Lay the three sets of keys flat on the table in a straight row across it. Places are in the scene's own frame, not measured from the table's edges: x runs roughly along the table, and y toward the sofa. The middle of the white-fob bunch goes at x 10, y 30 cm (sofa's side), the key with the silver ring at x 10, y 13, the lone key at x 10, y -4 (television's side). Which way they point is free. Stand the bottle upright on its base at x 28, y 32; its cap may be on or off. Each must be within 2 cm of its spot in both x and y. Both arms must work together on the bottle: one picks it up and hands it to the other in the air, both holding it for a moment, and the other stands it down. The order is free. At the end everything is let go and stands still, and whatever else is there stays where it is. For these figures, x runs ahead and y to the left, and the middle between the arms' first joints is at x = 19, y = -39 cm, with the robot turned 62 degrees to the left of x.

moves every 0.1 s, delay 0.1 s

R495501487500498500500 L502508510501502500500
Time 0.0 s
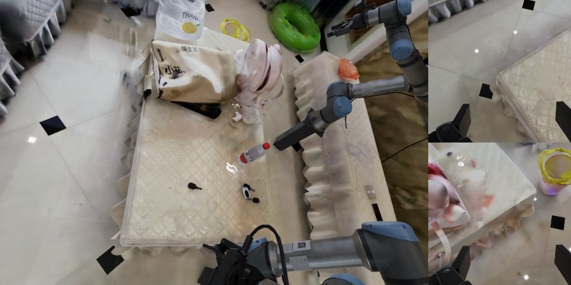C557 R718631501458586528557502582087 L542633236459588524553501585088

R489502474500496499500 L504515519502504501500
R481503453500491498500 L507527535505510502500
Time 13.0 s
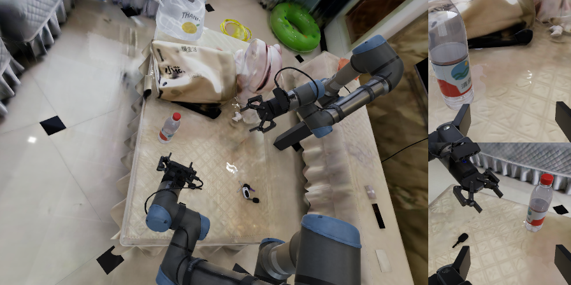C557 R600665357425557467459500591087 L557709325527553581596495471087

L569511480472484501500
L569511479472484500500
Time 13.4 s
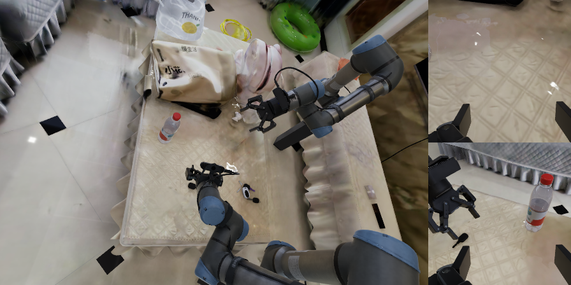C557 R600665357425557467459500591087 L585714317511581557599489497087

L570511478471484501500
L571511477471484500500
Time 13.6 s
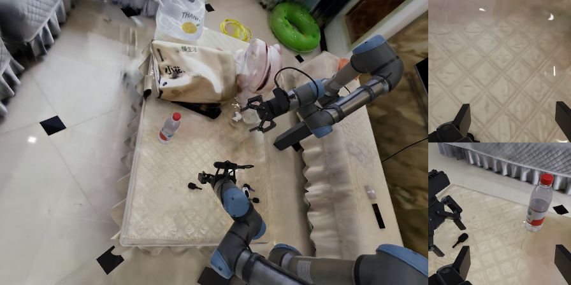C557 R600665357425557467459500591087 L598716313506590542599489509087

L570510478471483500500
L569509478472483500500
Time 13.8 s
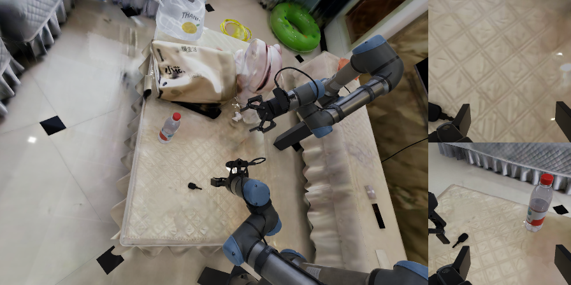C557 R600665357425557467459500591087 L608718310503595530598491519087

L568509479475485501500
L567511479478488500500
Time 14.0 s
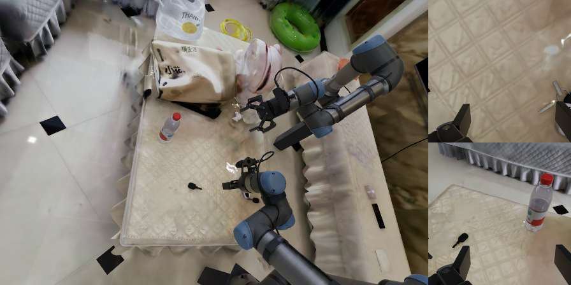C557 R600665357425557467459500591087 L620719306501599513595495530087

L560517482486493500500
L554522485492496500500
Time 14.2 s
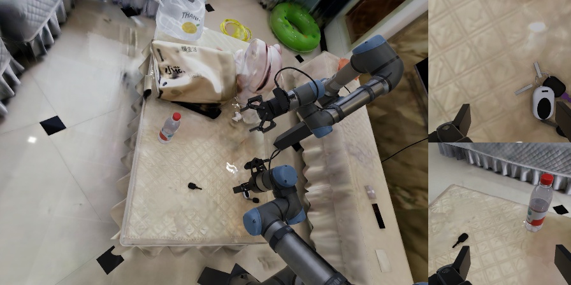C557 R600665357425557467459500591087 L632721302500600502593499536087

L537529489
L526532493
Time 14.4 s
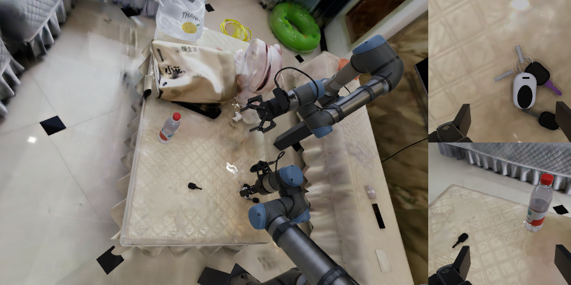C557 R600665357425557467459500591087 L641728300500600500593500537087

L510530496
L505526498
